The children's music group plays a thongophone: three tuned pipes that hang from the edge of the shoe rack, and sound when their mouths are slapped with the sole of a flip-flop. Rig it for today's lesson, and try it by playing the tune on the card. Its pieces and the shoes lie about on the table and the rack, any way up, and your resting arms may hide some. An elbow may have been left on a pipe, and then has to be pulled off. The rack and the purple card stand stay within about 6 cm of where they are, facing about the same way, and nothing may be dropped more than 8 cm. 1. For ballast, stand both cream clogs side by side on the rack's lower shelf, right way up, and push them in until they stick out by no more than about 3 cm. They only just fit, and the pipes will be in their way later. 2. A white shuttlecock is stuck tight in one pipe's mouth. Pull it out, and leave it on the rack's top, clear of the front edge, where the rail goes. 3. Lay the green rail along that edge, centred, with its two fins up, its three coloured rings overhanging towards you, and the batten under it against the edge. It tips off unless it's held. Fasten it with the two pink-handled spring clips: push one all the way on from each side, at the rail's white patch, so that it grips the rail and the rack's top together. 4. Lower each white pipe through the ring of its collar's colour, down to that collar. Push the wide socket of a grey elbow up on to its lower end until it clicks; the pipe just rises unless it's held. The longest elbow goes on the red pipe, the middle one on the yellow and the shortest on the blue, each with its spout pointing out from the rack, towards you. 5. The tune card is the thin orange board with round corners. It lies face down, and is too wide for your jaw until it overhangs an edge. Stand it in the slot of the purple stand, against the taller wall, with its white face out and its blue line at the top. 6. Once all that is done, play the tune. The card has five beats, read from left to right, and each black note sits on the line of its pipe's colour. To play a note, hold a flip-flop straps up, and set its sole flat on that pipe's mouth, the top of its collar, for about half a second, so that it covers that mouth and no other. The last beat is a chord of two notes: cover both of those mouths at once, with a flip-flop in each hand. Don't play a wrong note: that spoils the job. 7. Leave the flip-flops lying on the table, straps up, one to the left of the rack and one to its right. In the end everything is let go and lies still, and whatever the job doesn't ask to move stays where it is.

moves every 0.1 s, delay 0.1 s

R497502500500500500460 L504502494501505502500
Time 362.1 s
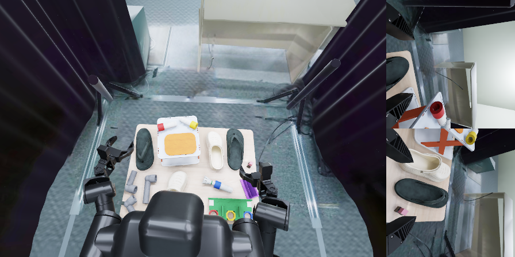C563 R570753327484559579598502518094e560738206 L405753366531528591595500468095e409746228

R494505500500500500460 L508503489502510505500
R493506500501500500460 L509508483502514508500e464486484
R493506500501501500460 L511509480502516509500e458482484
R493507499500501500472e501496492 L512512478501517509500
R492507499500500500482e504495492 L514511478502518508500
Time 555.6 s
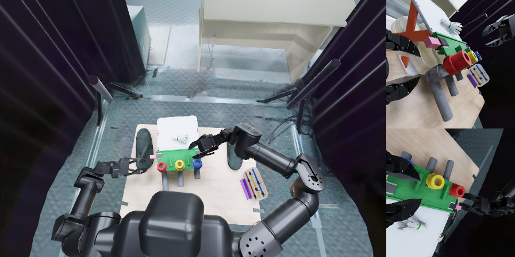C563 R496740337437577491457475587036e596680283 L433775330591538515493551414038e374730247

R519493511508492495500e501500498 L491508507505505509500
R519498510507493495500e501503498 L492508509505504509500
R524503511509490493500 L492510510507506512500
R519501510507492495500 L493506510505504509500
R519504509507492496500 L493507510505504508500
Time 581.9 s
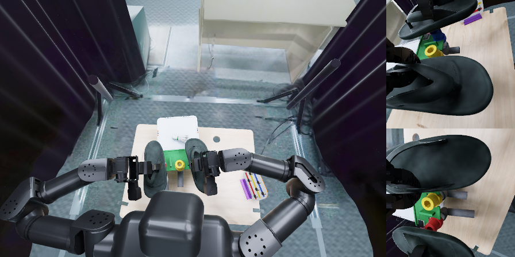C563 R496736321470592525406475478006e596682284 L455738319545585528411545507007e353687266

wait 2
R515501501 L515500501
R529501502 L530500502
R522500502 L525499500
R522500503 L524499501
R529500502500499500495 L530499504
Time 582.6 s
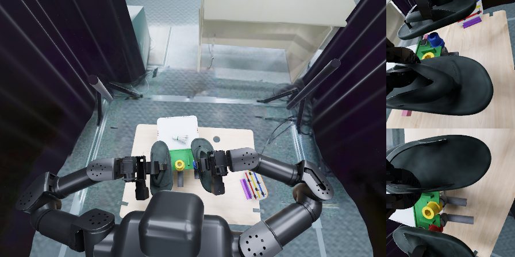C563 R504737321470592525406475477006e600680278 L464739319545585528411545507007e358696273

R537500504 L539499502
R523500504 L524499502
R509500503 L524500502
L530501505
L532501502
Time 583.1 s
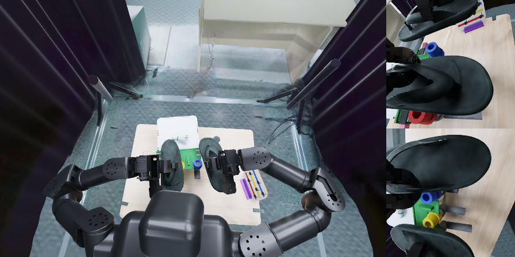C563 R515737322470592525406476477006e605678271 L478739321545585528411545507007e370708283

L518511501
L509521502
L504519500e504511494
L501511499e503508495
L500506500
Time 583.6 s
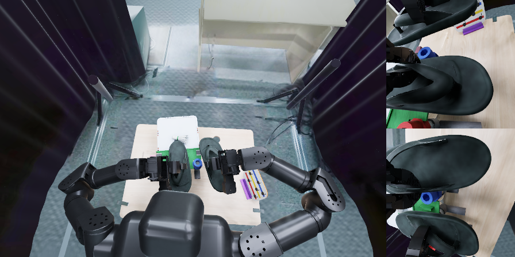C563 R515737322470592525406475477006e605678271 L486745321546584528411545507007e377714287

L499506501
L499507501
L499508501
L498507501
L497507501
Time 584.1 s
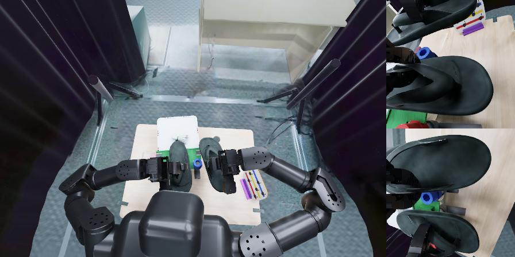C563 R515737322470592525406475477006e605678271 L487745321547584529412546508007e377715286

L497506501
L497506501
L497506501
L497506501
L497499501
L497493501
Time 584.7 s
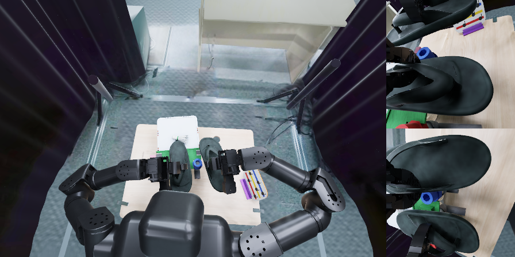C563 R515737322470592525406475477006e605678271 L487746321547584529412546508007e377715286

L498491501
L500490501
L501490501
L501491501
L500491501
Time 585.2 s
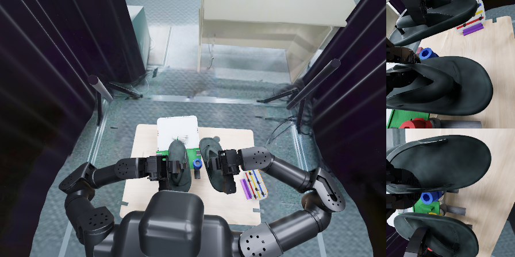C563 R515737322470592525406475477006e605678271 L486742321545585528411545507007e378714287

L500491501
L501492501
L501493501
L501495500
L500497501
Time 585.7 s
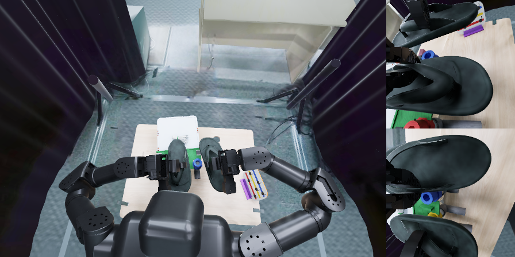C563 R515737322470592525406475477006e605678271 L486739321545585528411545507007e378713288

hold
hold
L487499500499500499493
L474498499
R489500499 L464499500
R478500499500499501495 L464499498
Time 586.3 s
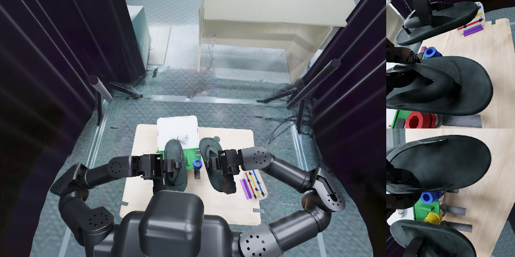C563 R514736323470592525406476477006e604679272 L479739321546584527412546507007e372709284

R473501496 L466500499499500500493
R471502496 L469501499
R465503495 L470502499
R468503494499499501495 L475503499
R481513495 L485511499
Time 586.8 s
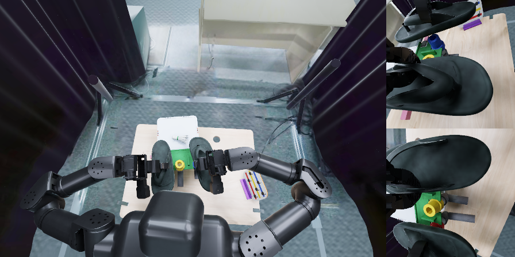C563 R500736322469592525406475476006e598681281 L464739320547584526412547507007e358697272

R491523498 L492520499
R495520496e496516501 L496518499
R498511497e498512499 L497511499
R499506498 L499506500
R499506499 L499507500
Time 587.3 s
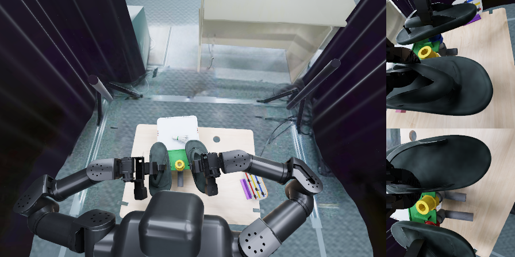C563 R496743321468592525406474476006e596686283 L461744319547584527412547507007e356695268

R499507498 L499507500
R499508498 L498508500
R499507498 L498507500
R500505498 L498506500
R500505498 L497505500
